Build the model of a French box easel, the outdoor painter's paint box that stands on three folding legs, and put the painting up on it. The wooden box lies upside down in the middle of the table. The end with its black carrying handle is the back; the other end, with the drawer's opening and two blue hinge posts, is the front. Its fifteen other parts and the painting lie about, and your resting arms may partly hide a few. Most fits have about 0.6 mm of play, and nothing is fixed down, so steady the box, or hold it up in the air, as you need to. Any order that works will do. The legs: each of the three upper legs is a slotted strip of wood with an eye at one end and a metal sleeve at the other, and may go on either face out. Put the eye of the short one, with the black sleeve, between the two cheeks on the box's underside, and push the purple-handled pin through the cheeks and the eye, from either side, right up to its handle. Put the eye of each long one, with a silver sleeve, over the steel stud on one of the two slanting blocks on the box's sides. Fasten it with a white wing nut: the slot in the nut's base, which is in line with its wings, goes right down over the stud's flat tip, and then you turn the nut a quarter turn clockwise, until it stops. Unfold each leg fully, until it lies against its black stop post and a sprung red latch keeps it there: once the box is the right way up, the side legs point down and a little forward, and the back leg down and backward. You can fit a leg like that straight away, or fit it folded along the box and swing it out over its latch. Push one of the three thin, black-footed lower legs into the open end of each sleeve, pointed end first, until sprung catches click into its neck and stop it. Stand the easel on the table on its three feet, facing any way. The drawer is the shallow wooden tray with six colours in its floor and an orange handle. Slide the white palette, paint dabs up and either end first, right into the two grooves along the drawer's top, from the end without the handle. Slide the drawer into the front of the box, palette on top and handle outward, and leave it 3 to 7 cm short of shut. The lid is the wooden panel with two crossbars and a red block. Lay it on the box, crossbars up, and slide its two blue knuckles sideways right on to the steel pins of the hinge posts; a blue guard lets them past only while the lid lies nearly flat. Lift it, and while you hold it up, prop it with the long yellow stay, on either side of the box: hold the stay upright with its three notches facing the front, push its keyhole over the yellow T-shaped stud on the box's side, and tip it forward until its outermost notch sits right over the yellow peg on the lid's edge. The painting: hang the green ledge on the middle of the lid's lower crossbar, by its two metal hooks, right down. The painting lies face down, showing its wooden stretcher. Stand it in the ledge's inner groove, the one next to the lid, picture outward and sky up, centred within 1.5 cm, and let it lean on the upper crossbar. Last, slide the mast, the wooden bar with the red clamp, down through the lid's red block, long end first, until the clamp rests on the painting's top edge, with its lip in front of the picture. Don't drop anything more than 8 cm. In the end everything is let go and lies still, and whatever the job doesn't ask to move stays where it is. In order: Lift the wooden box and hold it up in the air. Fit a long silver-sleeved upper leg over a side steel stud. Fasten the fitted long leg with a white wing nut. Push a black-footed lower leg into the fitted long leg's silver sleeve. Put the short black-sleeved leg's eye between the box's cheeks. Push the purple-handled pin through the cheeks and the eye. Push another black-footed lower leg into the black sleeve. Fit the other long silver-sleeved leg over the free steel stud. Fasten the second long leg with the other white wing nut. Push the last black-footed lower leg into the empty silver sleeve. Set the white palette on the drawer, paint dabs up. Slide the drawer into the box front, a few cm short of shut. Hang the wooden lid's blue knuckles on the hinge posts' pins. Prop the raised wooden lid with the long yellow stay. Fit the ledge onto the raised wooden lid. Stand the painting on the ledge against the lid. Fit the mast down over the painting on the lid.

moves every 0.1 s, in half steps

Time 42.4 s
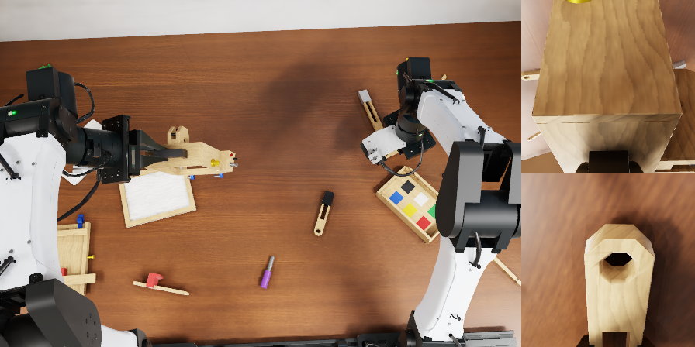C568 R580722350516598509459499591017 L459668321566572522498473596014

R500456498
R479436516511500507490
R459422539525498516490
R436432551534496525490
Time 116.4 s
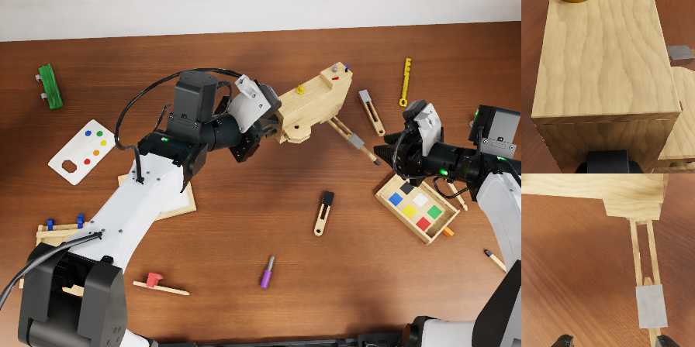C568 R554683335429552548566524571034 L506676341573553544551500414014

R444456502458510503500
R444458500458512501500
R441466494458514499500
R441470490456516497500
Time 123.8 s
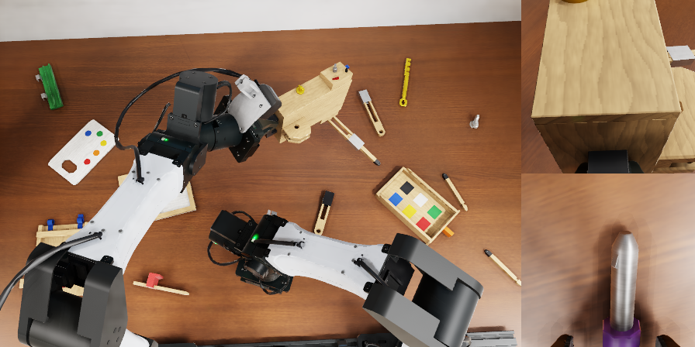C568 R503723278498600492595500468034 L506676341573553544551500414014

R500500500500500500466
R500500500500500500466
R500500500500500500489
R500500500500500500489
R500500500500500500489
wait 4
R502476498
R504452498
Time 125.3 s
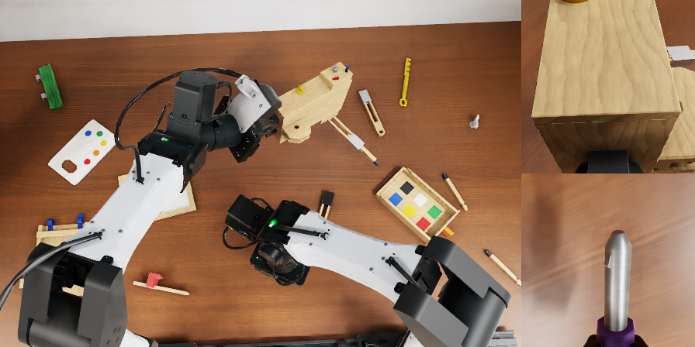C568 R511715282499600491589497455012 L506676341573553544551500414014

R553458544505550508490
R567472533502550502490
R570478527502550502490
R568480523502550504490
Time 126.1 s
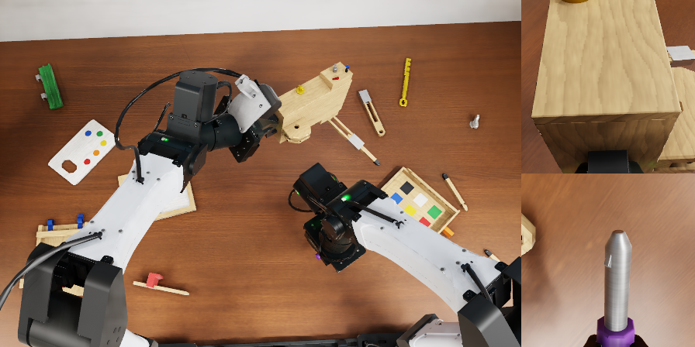C568 R534712289495600494554497416012 L506676341573553544551500414014

R565494509504552504490
R563496505504552502490
R560500501504552502490
R558502502504552502490
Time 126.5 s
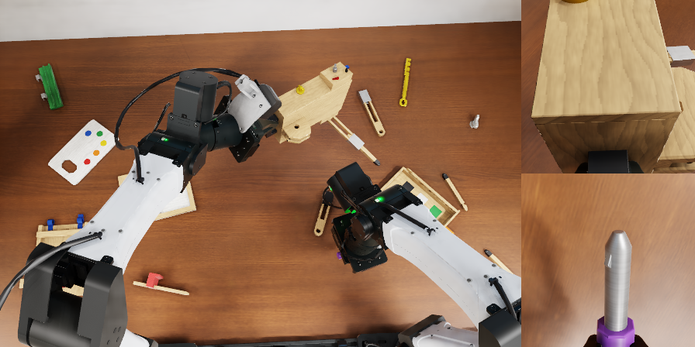C568 R544713288493600495529497404012 L506676341573553544551500414014

R558508498504550502490
R552512496504546502490
R538510497504536502490
R520512502504522502490
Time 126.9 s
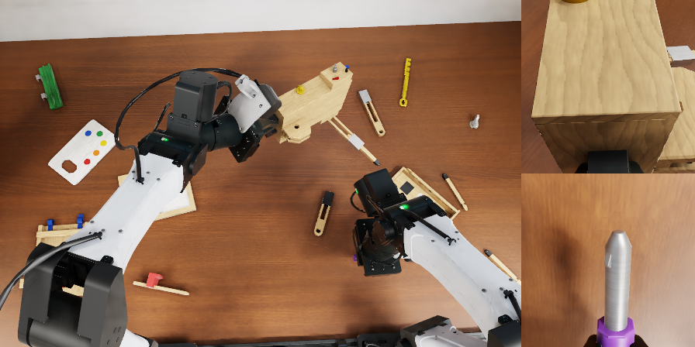C568 R552716287492600497508497400012 L506676341573553544551500414014

R508516505506512502490
R506510504504506502490
R506512500
R504512504
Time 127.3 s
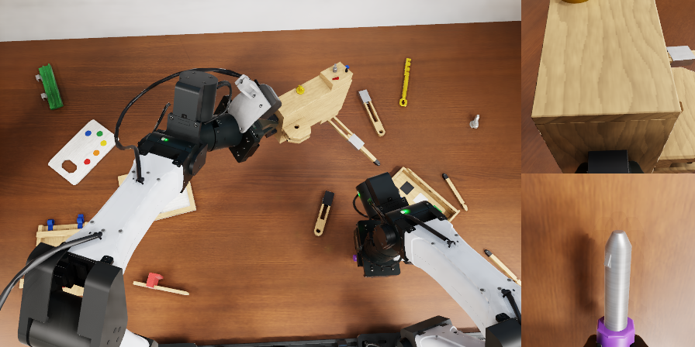C568 R552719287492600499505499400012 L506676341573553544551500414014

R504514502
R504510502
R504510502
R504512502
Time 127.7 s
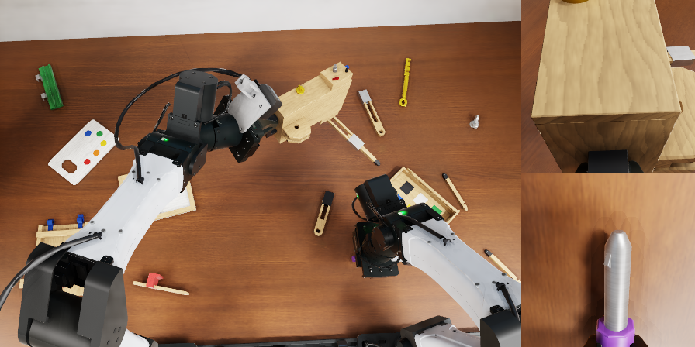C568 R552722287492600499505499400012 L506676341573553544551500414014

R504512502
R504506502
R504502502
R504500502
R504500502
R504500502
R504500502
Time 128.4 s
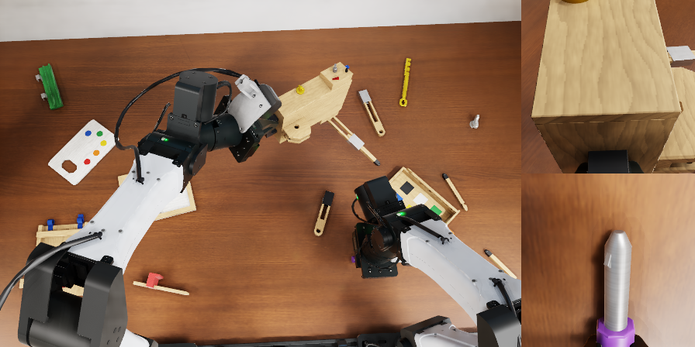C568 R552723287492600499505499400012 L506676341573553544551500414014

hold
hold
hold
R502500498500500500523
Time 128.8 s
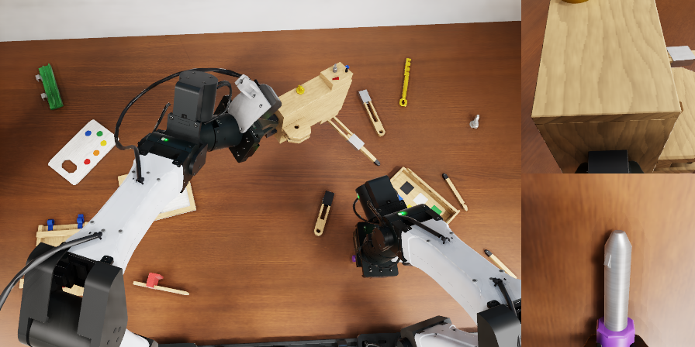C568 R553723287491600499504499400014 L506676341573553544551500414014

R500500498500500500523
R500498500500500500517
R498496506
R498496504
R498496504
R498478506516500505500
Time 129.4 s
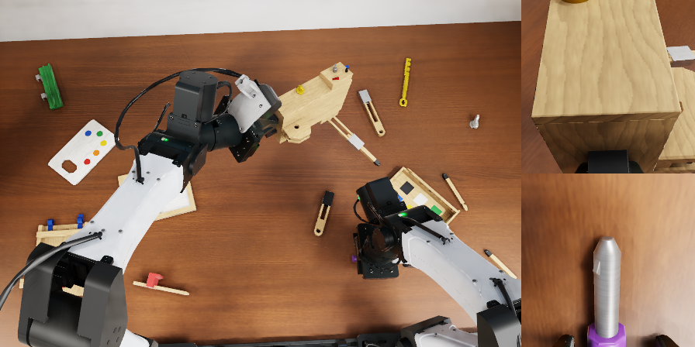C568 R553723287491600499504499400033 L506676341573553544551500414014

R498460506531502510500
R500456504535502511500
R502464502531502508500
R504476498525502506500
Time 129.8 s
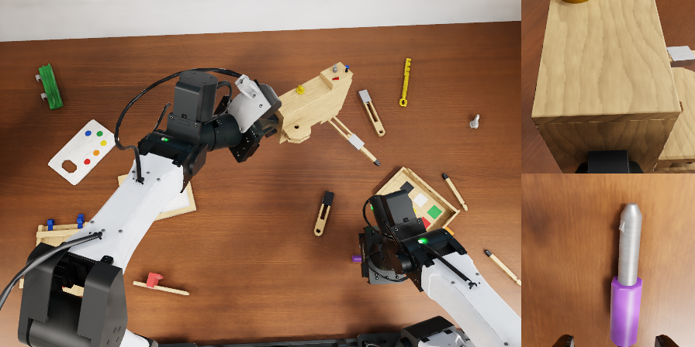C568 R553716288485597518503519402033 L506676341573553544551500414014

R504478498523500506500
R504466498514500503500
R502454498506500502500
R502464500
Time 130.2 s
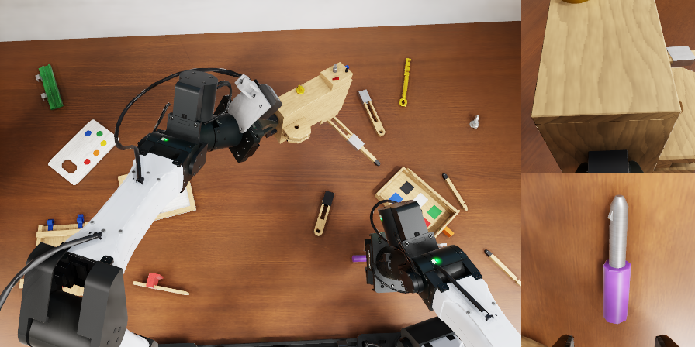C568 R554712286484596524502524403033 L506676341573553544551500414014

R495468516508498501500
R495478516506498502500
R497482512
R497482512
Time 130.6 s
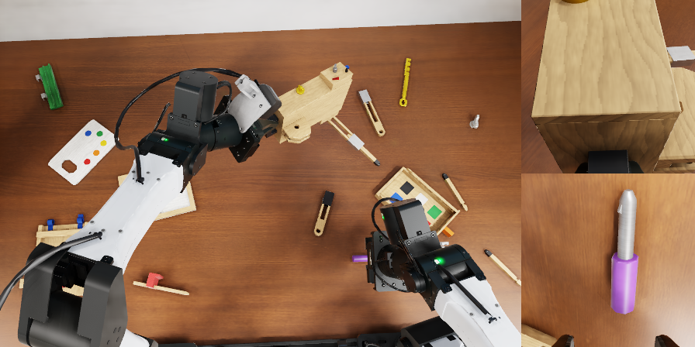C568 R553710286483595525501525403033 L506676341573553544551500414014

R497482512
R497488508
R498494504
hold
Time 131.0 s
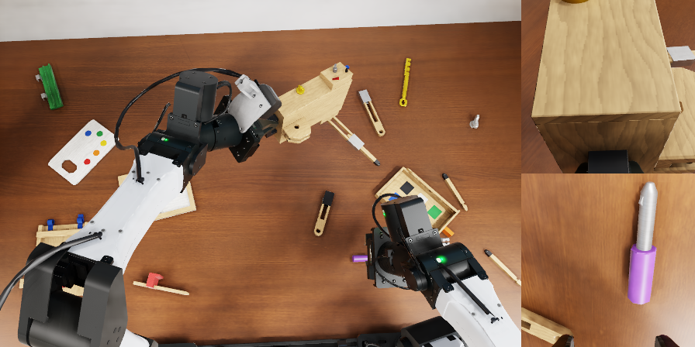C568 R553709288483595527502527404033 L506676341573553544551500414014

hold
hold
hold
hold
R492480507500486494507
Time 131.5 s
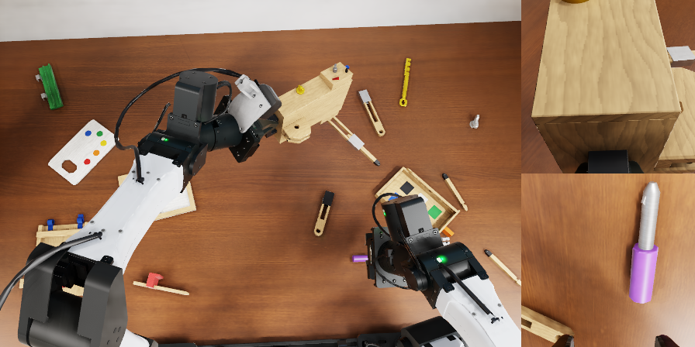C568 R553708288483595526503527404035 L506676341573553544551500414014

R489458515499470488507
R484454527501458486500
R480464532501452484500
R480478528498448480500
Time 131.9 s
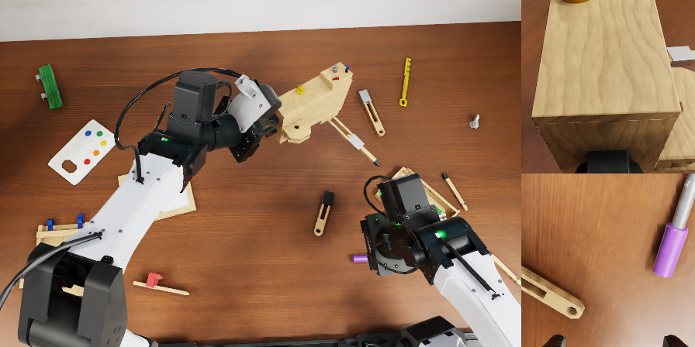C568 R551701292484597521521524405039 L506676341573553544551500414014

R480484528498446480500
R480486532500446480500
R480490534500446480500
R480496534500446480500
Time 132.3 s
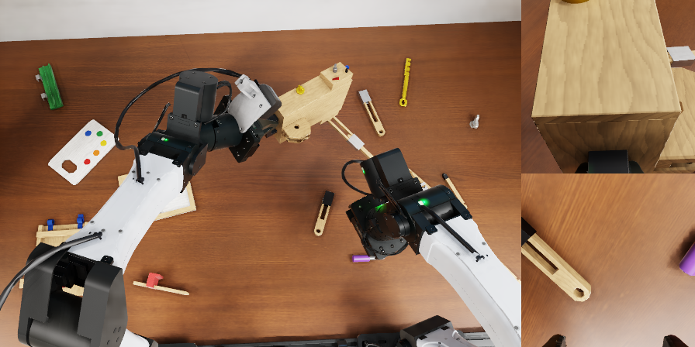C568 R547698298487598515546520414039 L506676341573553544551500414014

R480500534500446480500
R478504532498446480500
R476506532498446480500
R474510532498446480500
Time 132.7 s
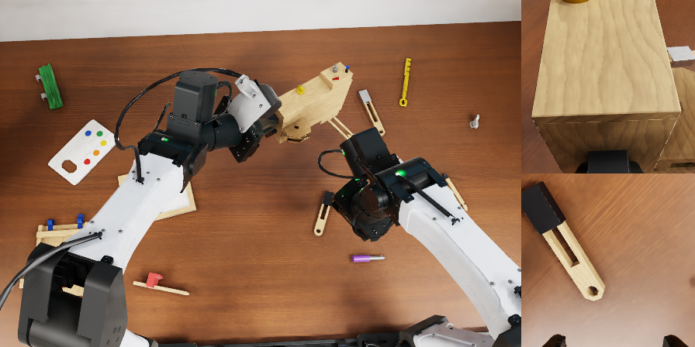C568 R542699304491599510568514428039 L506676341573553544551500414014

R474512532498446480500
R476518530497448482500
R478520526497452484500
R483518519499460486500
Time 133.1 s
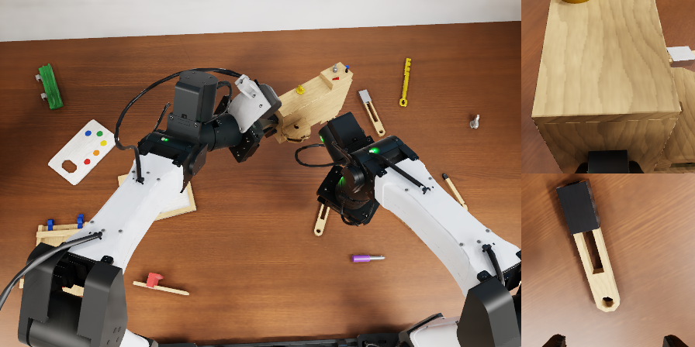C568 R538701309495600506584507446039 L506676341573553544551500414014

R487516513499466488500
R489516511499472490500
R491518509499476490500
R490518507499480490500
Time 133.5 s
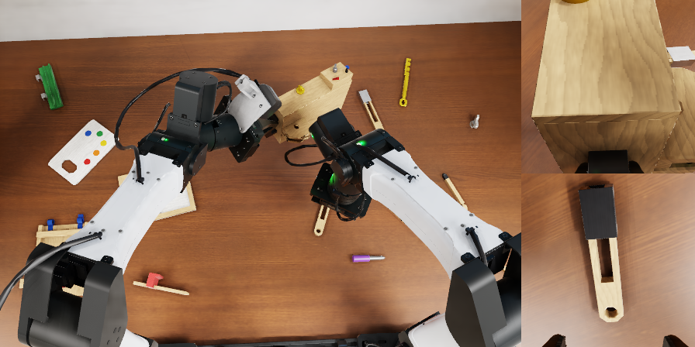C568 R536703311497600504591504458039 L506676341573553544551500414014

R490516507499482490500
R491516509501482492500
R493514509501484492500
R494512504502488494500
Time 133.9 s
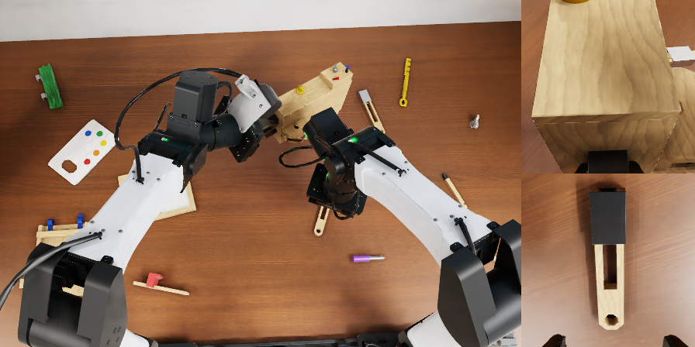C568 R535705312499600502593502464039 L506676341573553544551500414014

R496508502502492494500
R496506500502494494500
R496506502502496494500
R496506502502496496500
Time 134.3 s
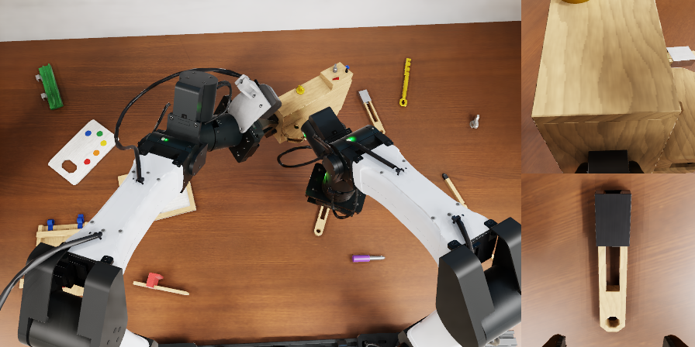C568 R534705312499600502594502466039 L506676341573553544551500414014

R498506502
R500504498
hold
hold
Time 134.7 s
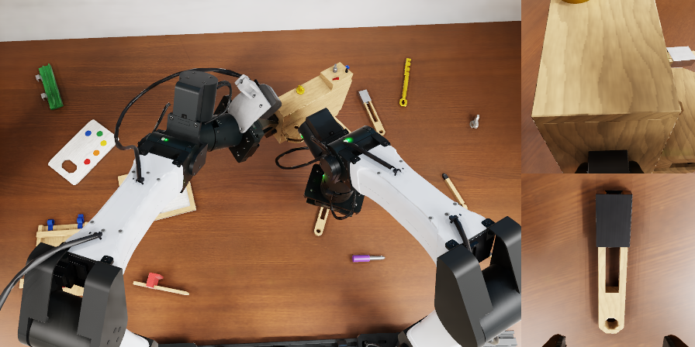C568 R534705312501600503594500467039 L506676341573553544551500414014

hold
hold
R500530500
R500554502
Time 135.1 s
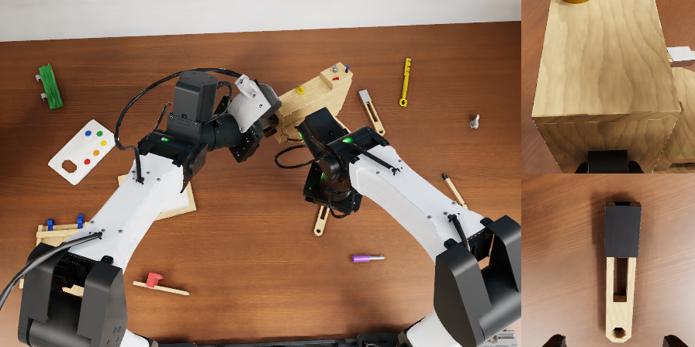C568 R533707314500600506594502467039 L506676341573553544551500414014

R505556490
R511556481492500495500
R509546487
R507544487
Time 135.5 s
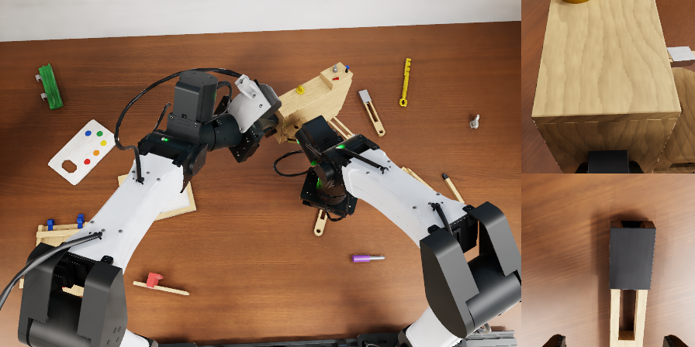C568 R533714315500600505594502467039 L506676341573553544551500414014

R509542483494500496500
R509534485
R509530485
R509528485
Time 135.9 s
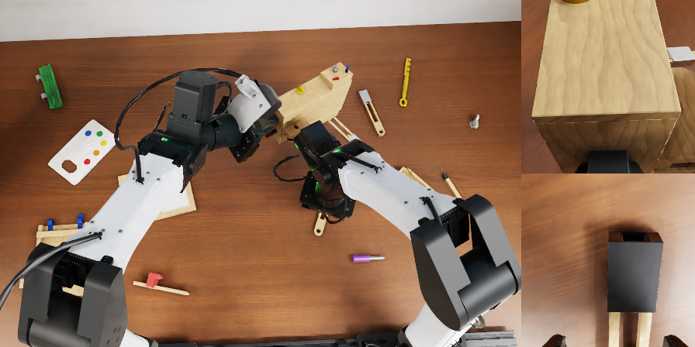C568 R533719315501600505595501467039 L506676341573553544551500414014

R509524485
R509524483
R509524485
R509522485
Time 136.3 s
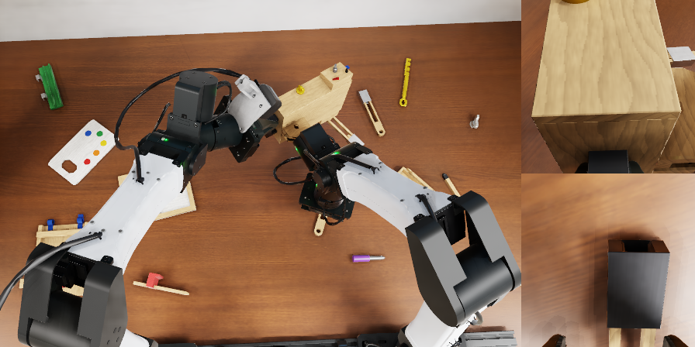C568 R533721315501600505595501467039 L506676341573553544551500414014

R509518485
R509512485
R509510485
R509510485
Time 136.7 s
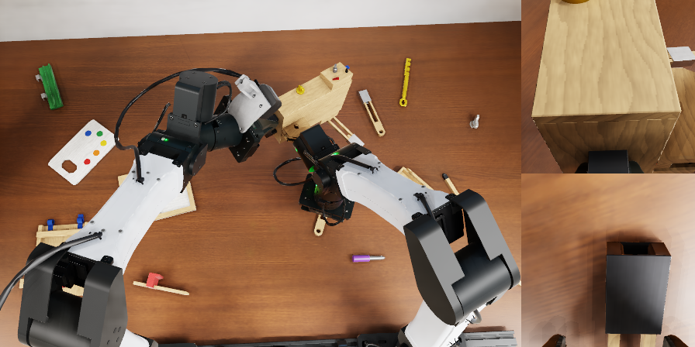C568 R533722314501600504595501467039 L506676341573553544551500414014

R509510485
R505508490
R504504496
hold
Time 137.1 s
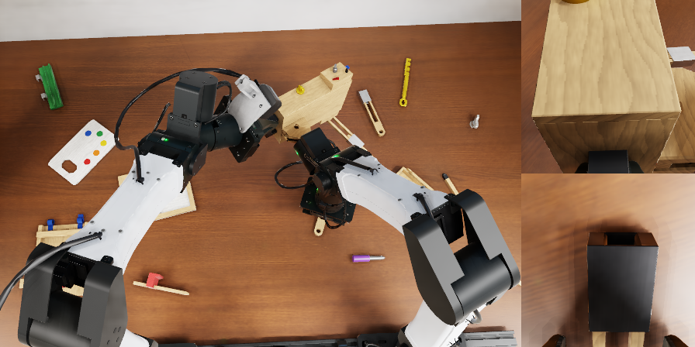C568 R534723313502600503595499468039 L506676341573553544551500414014

hold
hold
R500500500500500502461
R500500500500500502461
R500500500500502500484
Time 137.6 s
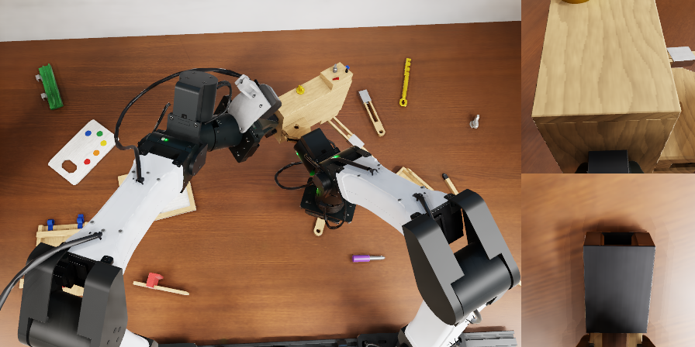C568 R534723313502600503595499468017 L506676341573553544551500414014

R500498500500500500484
R500498500500502500484
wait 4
R500474500
R500452498
R502410522502510502490
R496370558511520507490
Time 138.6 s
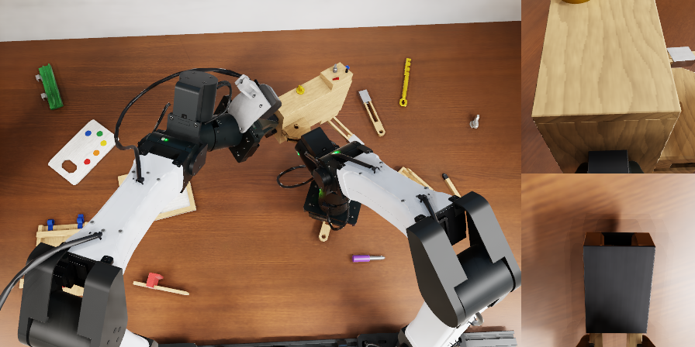C568 R536718310506600496594493467017 L506676341573553544551500414014

R500366582519534509490
R514382583519544509490
R528412572512550505490
R535430568510552505490
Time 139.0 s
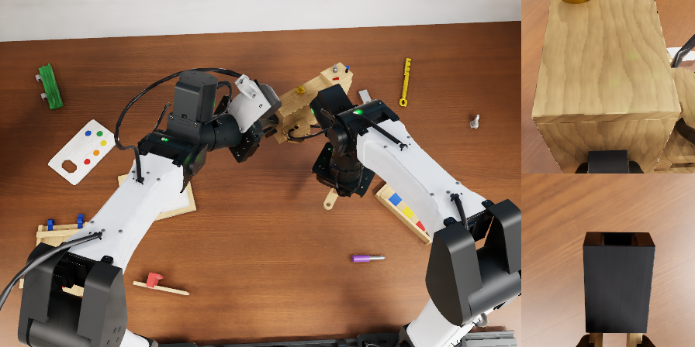C568 R540701321503600501585498447017 L506676341573553544551500414014

R539452563506554504490
R542466557504554502490
R544476555502556502490
R548476554504556502490
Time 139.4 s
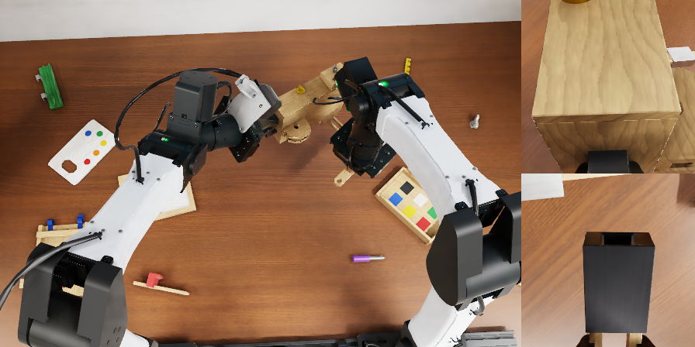C568 R548696329503600500567498426017 L506676341573553544551500414014

R552480554504556502490
R552484552504556502490
R554490548504554502490
R556494546504554502490
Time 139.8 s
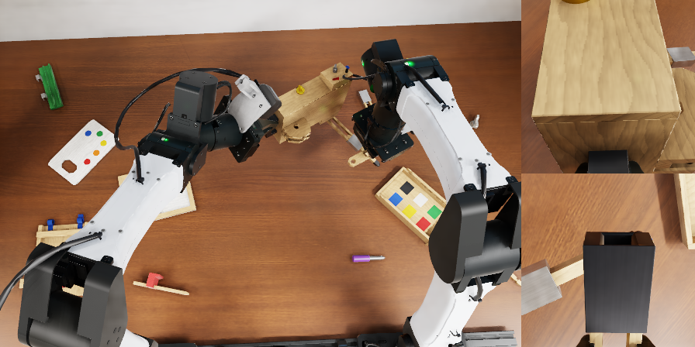C568 R557695336503600500544499410017 L506676341573553544551500414014

R559496544502554500490
R561498543502556500490
R563504543504556500490
R565508541504556500490
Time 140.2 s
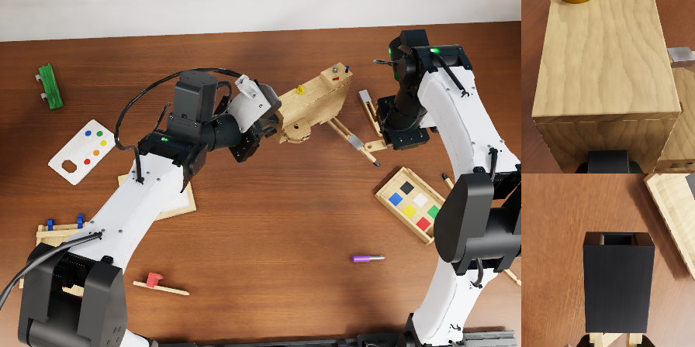C568 R567697341503600499518498402017 L506676341573553544551500414014

R569512541504556500490
R571514541506556500490
R573520537506556500490
R575524534506554500490
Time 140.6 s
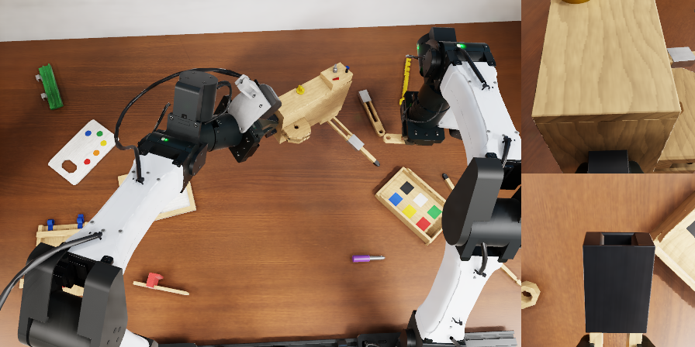C568 R579701344503600497490497401017 L506676341573553544551500414014

R575532532504554500490
R575538530504554500490
R552526524504540500490
R542534519504532498490
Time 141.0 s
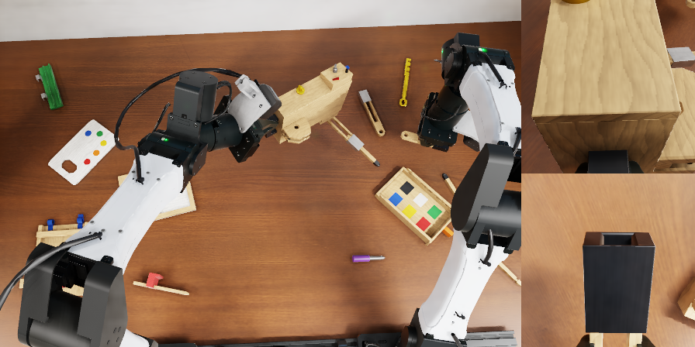C568 R589708347502600496466497406017 L506676341573553544551500414014

R533540518506526498490
R535548511504524498490
R532554496496522500490
R521550492494516500490
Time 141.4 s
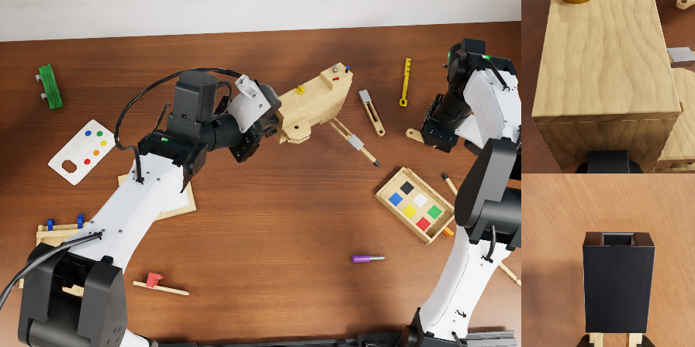C568 R593714349503600499456501410017 L506676341573553544551500414014

R512542493496510500490
R506530496498506500490
R506526496
R506526496
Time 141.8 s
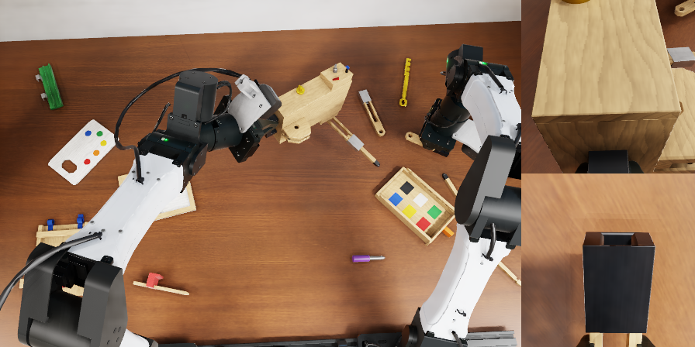C568 R594718349503600500454501411017 L506676341573553544551500414014

R506528496
R506526494
R506526496
R506526496
